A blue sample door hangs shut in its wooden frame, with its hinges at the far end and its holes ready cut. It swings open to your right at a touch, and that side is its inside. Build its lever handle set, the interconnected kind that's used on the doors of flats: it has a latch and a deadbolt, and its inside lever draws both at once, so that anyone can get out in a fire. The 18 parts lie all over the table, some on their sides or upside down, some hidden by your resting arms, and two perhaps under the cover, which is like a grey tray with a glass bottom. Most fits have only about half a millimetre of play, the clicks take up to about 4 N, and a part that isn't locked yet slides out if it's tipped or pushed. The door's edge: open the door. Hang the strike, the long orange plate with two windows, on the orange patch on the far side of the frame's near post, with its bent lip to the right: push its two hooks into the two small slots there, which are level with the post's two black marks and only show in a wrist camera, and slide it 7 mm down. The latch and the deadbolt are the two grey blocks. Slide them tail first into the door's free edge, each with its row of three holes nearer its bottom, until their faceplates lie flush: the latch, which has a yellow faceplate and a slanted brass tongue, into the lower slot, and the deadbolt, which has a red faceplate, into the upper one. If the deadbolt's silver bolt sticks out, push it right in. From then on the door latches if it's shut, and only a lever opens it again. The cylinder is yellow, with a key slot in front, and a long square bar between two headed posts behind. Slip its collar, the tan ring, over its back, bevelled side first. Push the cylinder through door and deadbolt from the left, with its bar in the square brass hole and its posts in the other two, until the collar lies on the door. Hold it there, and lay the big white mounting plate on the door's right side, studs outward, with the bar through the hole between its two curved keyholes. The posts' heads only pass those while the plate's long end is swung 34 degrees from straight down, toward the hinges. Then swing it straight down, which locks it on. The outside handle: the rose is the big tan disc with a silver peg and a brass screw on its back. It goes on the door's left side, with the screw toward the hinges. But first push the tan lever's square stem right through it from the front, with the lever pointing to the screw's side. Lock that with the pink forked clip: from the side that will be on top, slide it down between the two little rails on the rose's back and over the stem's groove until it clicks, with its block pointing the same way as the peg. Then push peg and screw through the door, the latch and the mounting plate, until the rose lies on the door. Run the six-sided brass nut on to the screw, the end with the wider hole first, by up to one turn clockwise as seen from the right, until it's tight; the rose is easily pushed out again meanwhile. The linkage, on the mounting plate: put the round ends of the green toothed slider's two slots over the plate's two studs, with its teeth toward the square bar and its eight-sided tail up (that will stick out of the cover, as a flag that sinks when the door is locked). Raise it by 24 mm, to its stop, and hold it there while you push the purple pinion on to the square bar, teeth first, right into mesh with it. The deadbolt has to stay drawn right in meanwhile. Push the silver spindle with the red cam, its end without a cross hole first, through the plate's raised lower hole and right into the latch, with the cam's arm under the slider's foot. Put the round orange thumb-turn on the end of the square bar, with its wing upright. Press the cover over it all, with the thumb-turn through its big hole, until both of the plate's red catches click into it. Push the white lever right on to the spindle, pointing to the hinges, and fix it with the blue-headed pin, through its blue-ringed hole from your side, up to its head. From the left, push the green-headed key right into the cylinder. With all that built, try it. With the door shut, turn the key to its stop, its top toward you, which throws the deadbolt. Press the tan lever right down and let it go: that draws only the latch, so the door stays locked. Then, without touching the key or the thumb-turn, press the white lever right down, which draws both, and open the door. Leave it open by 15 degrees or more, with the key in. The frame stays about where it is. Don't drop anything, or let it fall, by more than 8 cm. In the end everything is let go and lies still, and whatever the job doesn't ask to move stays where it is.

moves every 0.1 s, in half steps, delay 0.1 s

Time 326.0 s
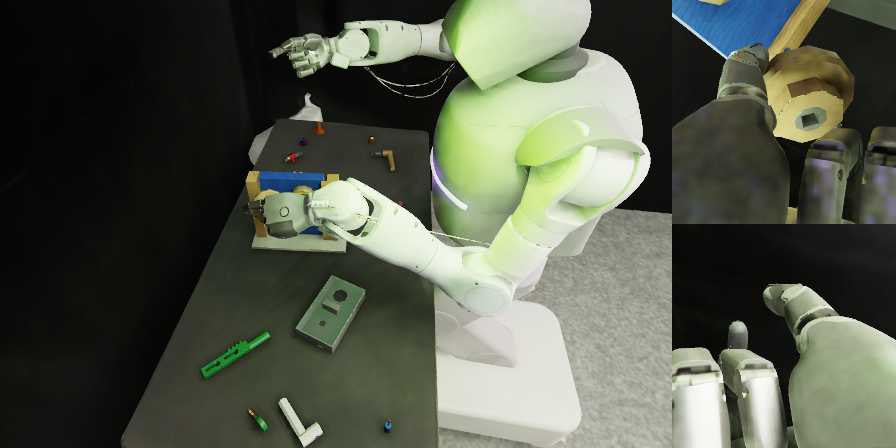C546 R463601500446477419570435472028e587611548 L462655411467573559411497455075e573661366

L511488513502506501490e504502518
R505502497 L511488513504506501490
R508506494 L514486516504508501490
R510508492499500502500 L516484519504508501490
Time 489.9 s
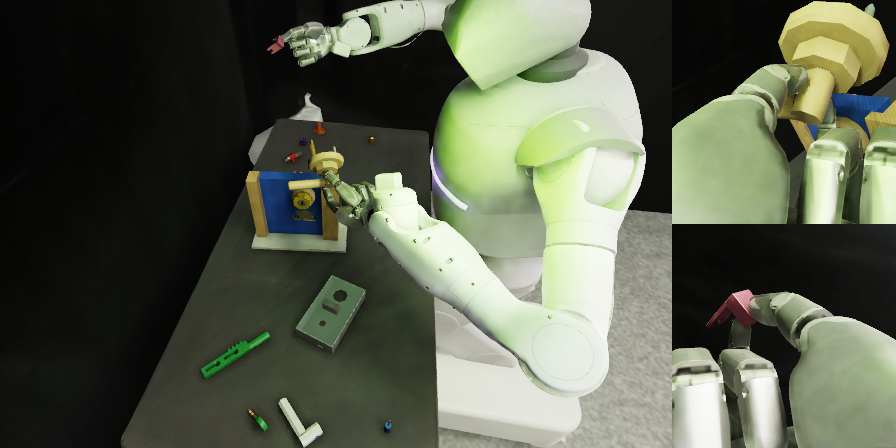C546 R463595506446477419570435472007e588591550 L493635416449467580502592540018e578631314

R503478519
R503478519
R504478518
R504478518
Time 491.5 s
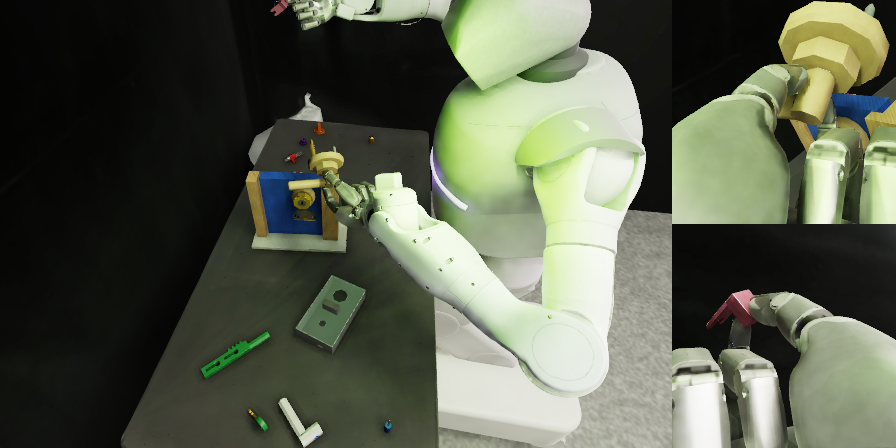C546 R466578521446477419570435471007e593590551 L493635416449467580502592540018e578631314

R504478518
R504476518
R503486511
R501494504
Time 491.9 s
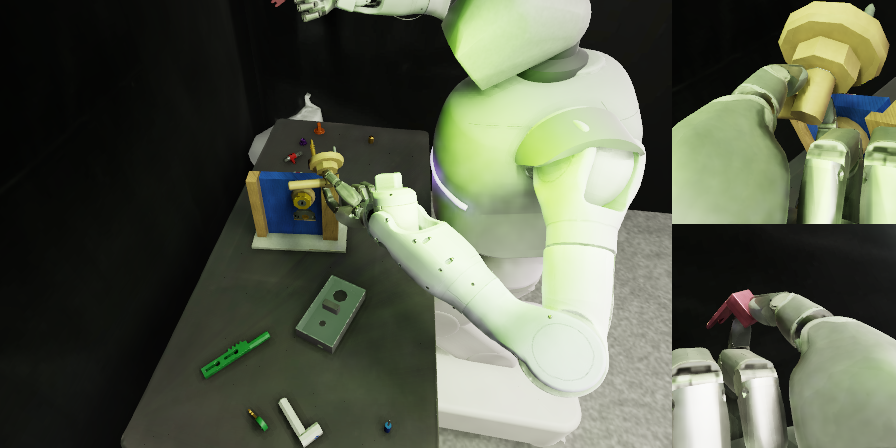C546 R466574525446477419570435471007e593590551 L493635416449467580502592540018e578631314

hold
hold
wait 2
R500508492
R498518483
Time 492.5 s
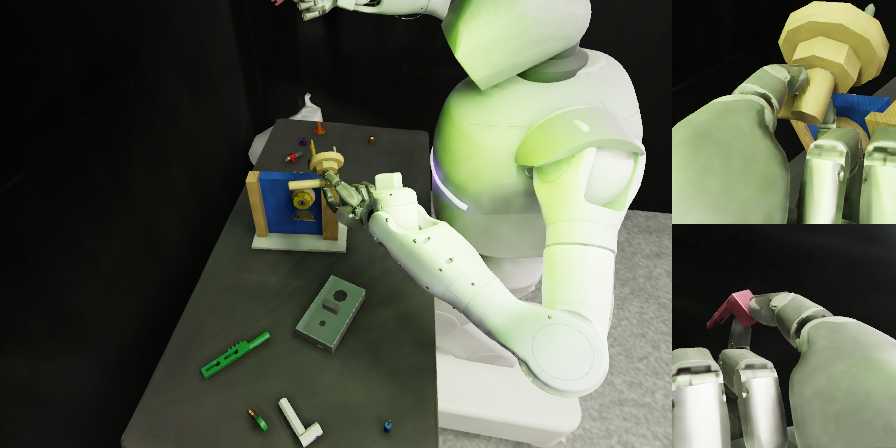C546 R466574525446477419570435472007e593590551 L493635416449467580502592540018e578631314

R496524482
R498516491
R499514489
R496520484
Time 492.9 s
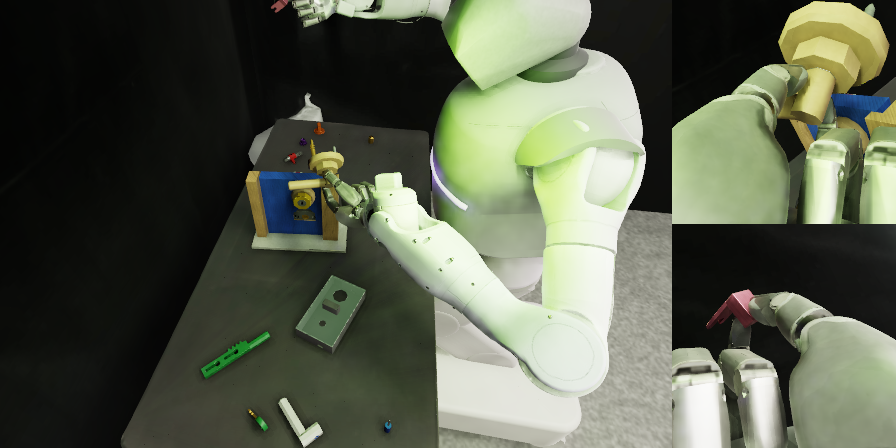C546 R466577522446476419570435472007e593590551 L493635416449467580502592540018e578631314

R496524482
R497522481
R497522481
R498520485
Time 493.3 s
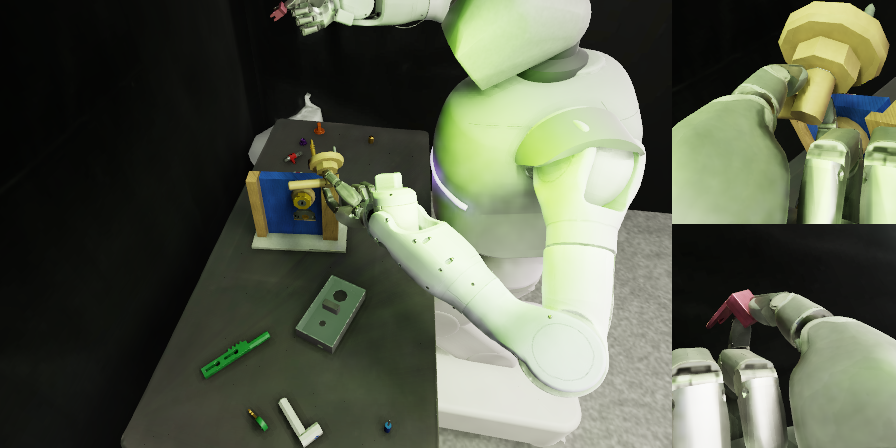C546 R465581518446476419570435472007e592590551 L493635416449467580502592540018e578631314

R498520485
R496520482
R496522482
R496524482
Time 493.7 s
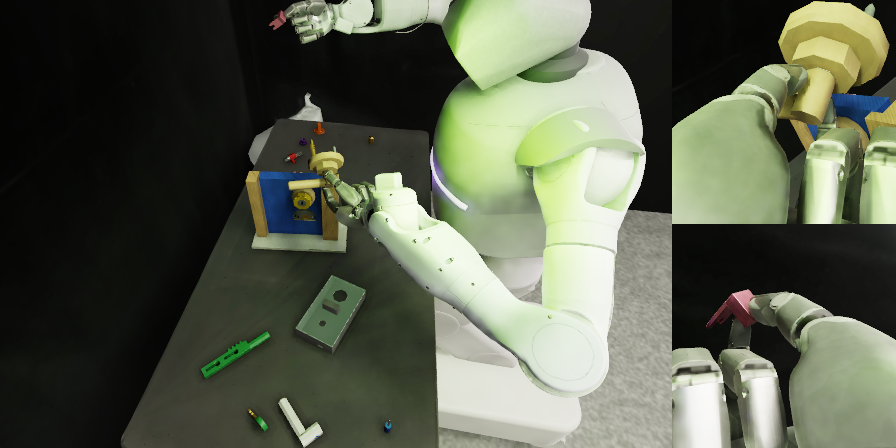C546 R465585514446476419570435472007e591590551 L493635416449467580502592540018e578631314

R497524481
R499522481
R498520483
R496522482
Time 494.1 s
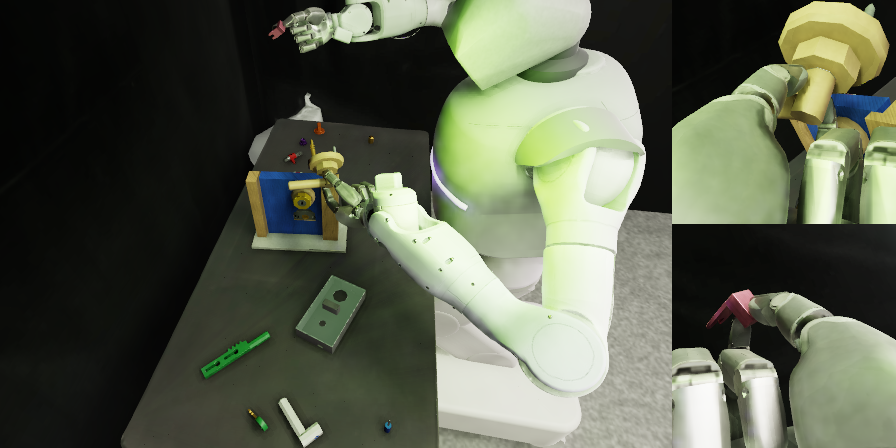C546 R464589511446476419570435472007e590590551 L493635416449467580502592540018e578631314

R497522481
R497522481
R496522482
R498522483
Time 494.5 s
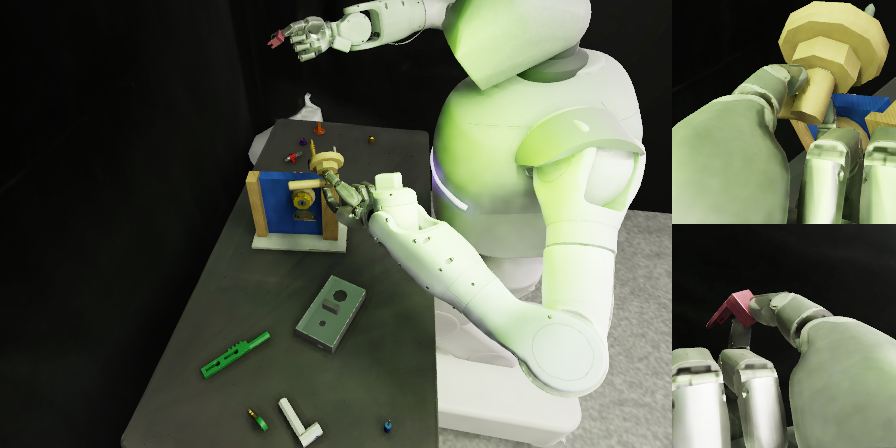C546 R463594507446477419570435472007e588591550 L493635416449467580502592540018e578631314

R498512483
R498504485
R499490498
R500480508
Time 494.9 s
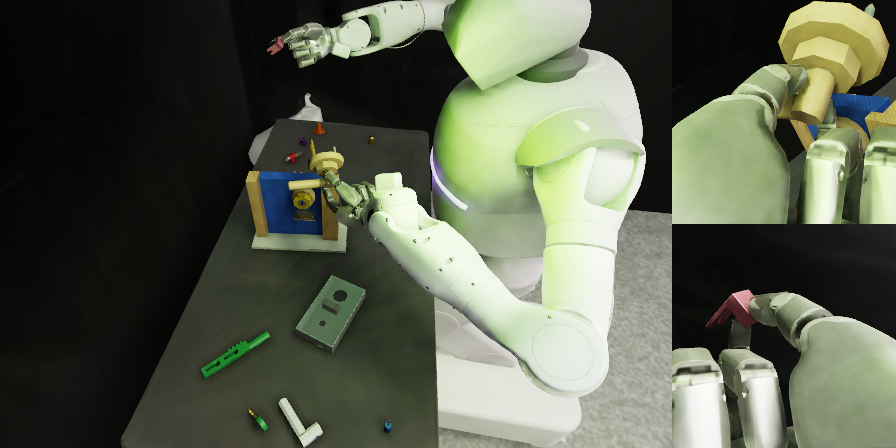C546 R463596504446477419570435472007e587590550 L493635416449467580502592540018e578631314

R503474513
R502474515
R502474515
R503476513
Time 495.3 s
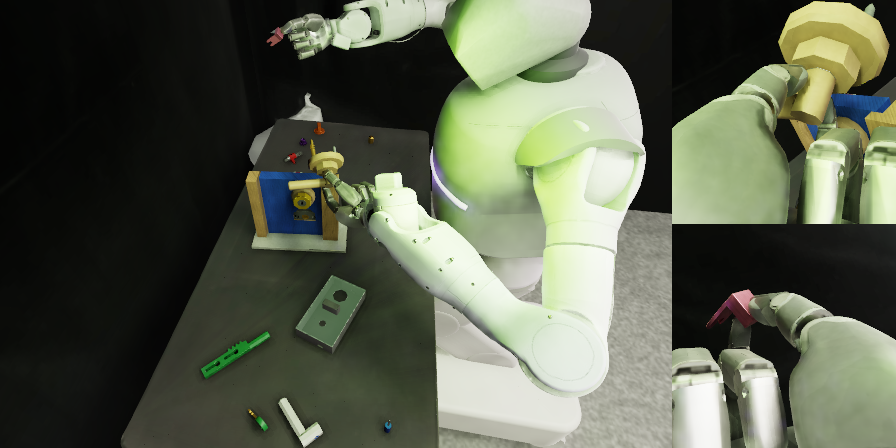C546 R463591506446477419570435472007e588590550 L493635416449467580502592540018e578631314

R503478513
R502476515
R502474515
R503474513
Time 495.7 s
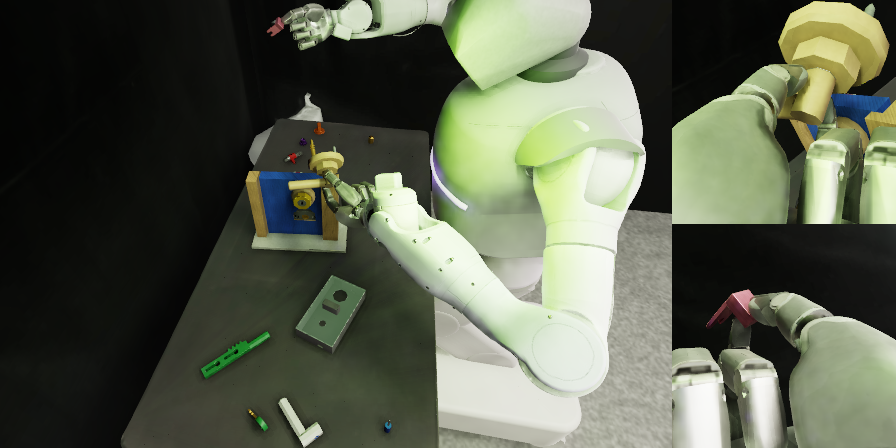C546 R464586509446477419570435472007e589590550 L493635416449467580502592540018e578631314

R503476513
R501478513
R500476515
R502474515
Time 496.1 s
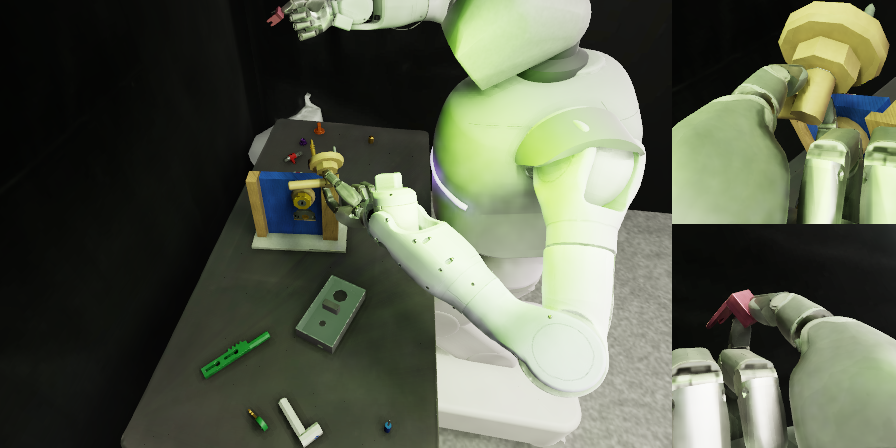C546 R464581511446477419570435472007e590589551 L493635416449467580502592540018e578631314

R503474513
R503476513
R502476515
R503476513
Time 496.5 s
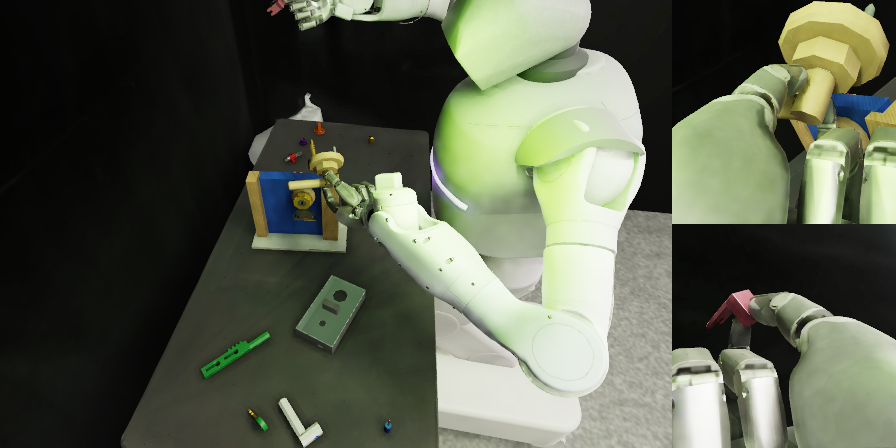C546 R465575514446477419570435472007e591589551 L493635416449467580502592540018e578631314

R503476513e500508500
R503476513e498508499
R500482515
R502476515
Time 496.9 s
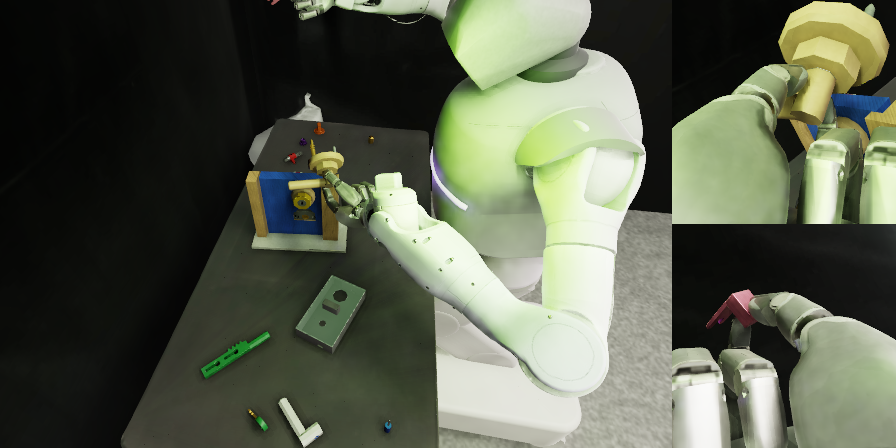C546 R465571517446476419570435472007e591590551 L493635416449467580502592540018e578631314

R503476513
R501476511
R501476511
R503476513
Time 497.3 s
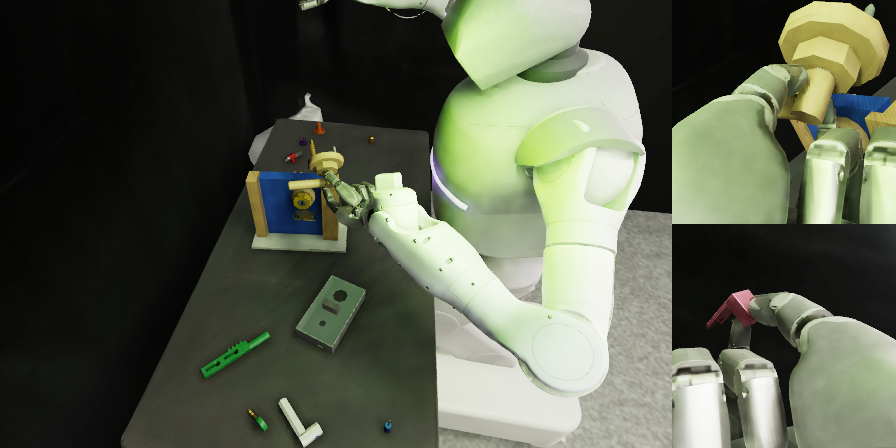C546 R465566520446477419570435472007e590589551 L493635416449467580502592540018e578631314

R503476513
R503474513
R503474513
R501476513
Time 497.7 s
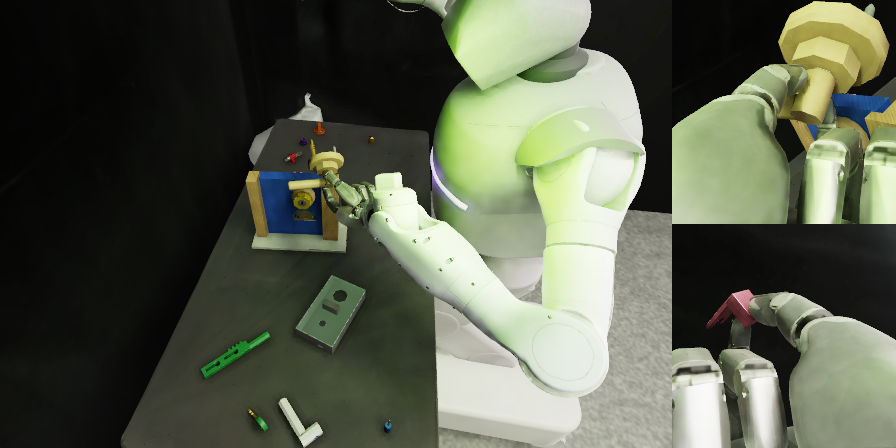C546 R466560523446477419570435471007e590588550 L493635416449467580502592540018e578631314

R501478511
R503476511
R503474513
R501474513
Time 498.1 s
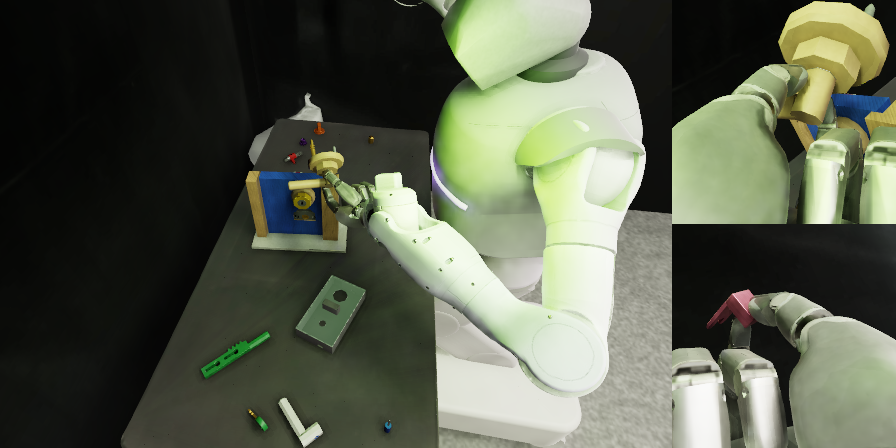C546 R466555525446477419570435471007e589587550 L493635416449467580502592540018e578631314

R501476513
R501480511
R501480511
R503476511
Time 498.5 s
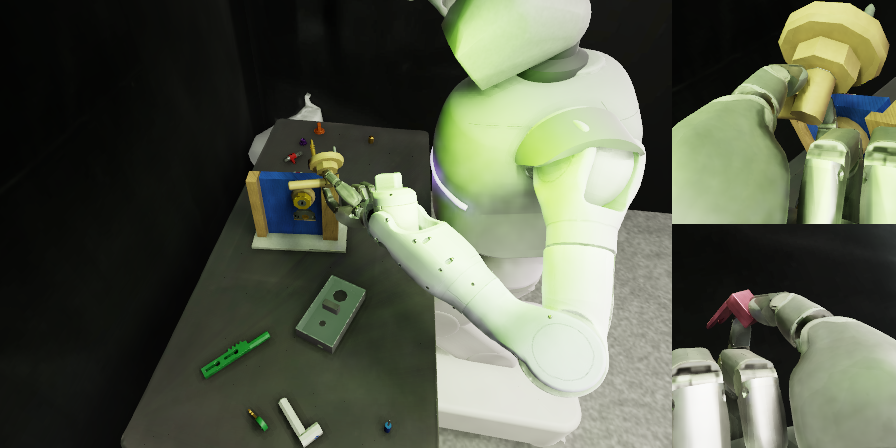C546 R467550528446477419570435471007e588586550 L493635416449467580502592540018e578631314

R503474513
R502484509
R500496500
R501500498
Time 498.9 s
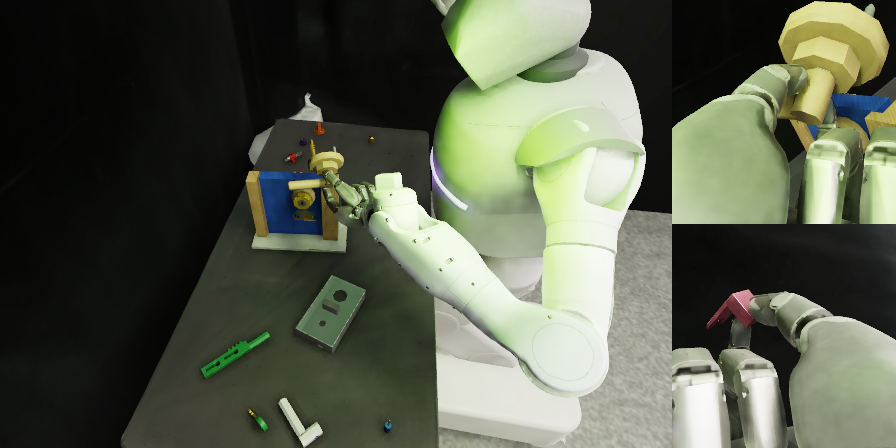C546 R467546530446477419570435471007e587585549 L493635416449467580502592540018e578631314

hold
hold
hold
R499510496
R499520489
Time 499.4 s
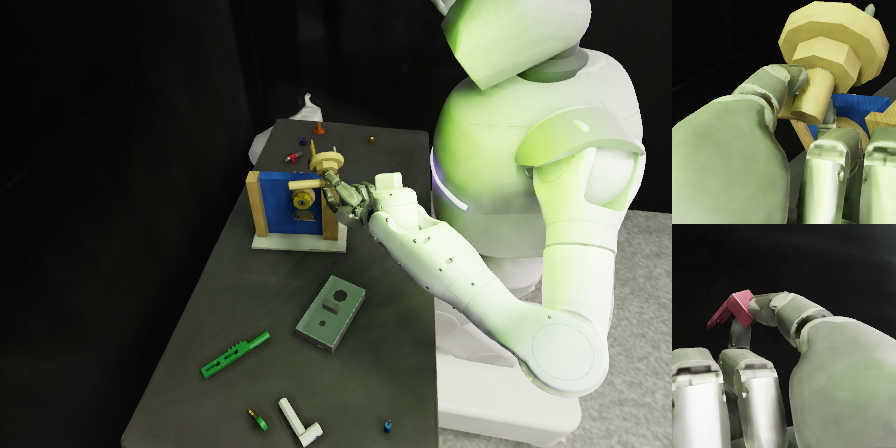C546 R467546530446477419570435472007e587585549 L493635416449467580502592540018e578631314

R497526489
R497526489
R497528489
R497526489
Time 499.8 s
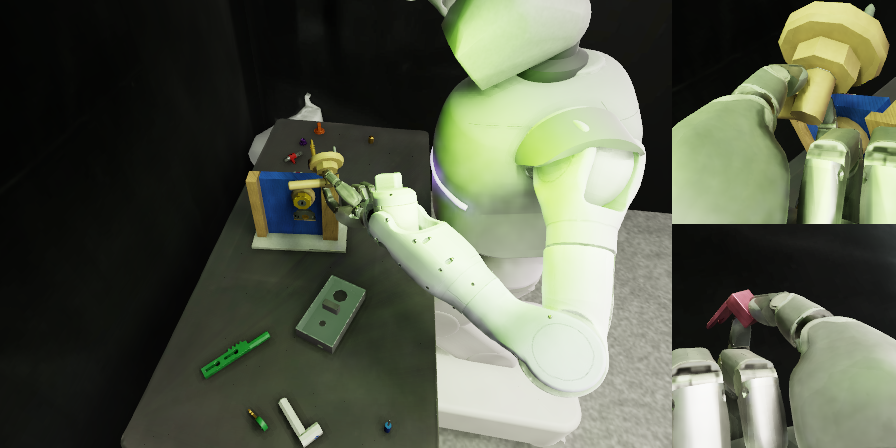C546 R467551527446477419570435472007e588586550 L493635416449467580502592540018e578631314

R497526487
R499526487
R500520494
R498520493
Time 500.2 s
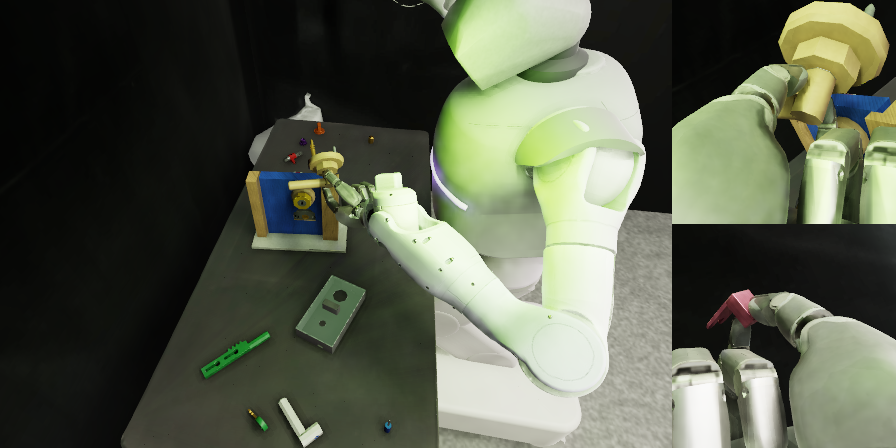C546 R466556524446476419570435472007e589587550 L493635416449467580502592540018e578631314

R497524489
R497526487
R497526487
R497528489
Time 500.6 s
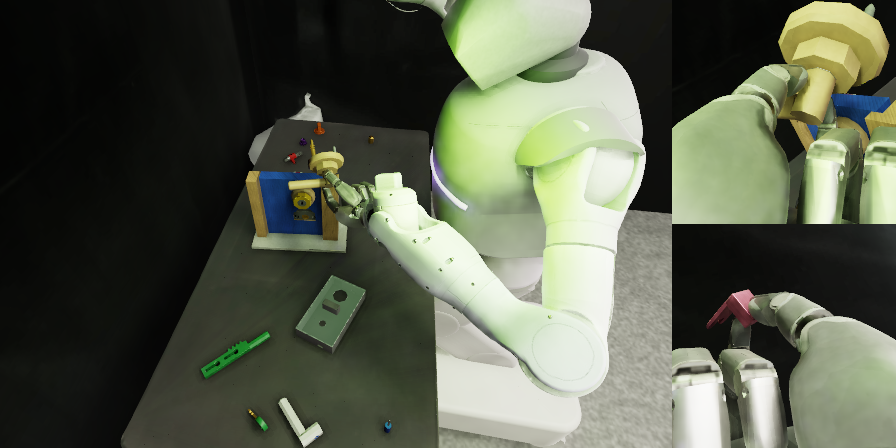C546 R466560522446476419570435472007e590588550 L493635416449467580502592540018e578631314

R498524491
R499522489
R497526489
R497528489
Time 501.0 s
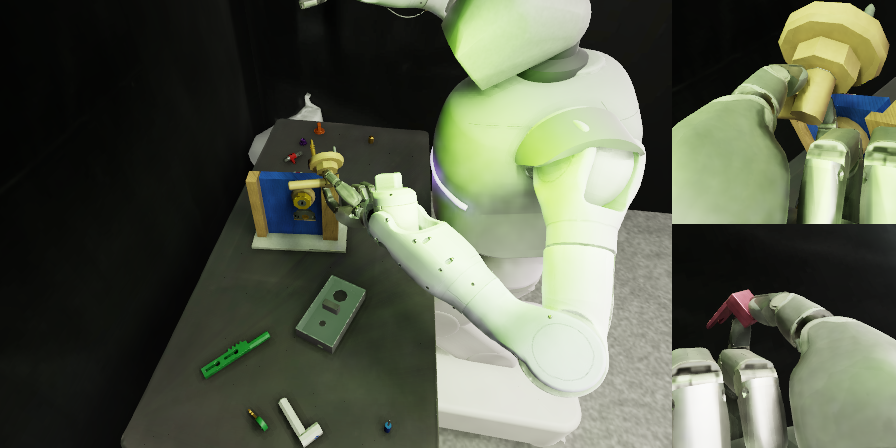C546 R465565519446476419570435472007e590589551 L493635416449467580502592540018e578631314

R499526487
R499526487
R496524491
R497524489
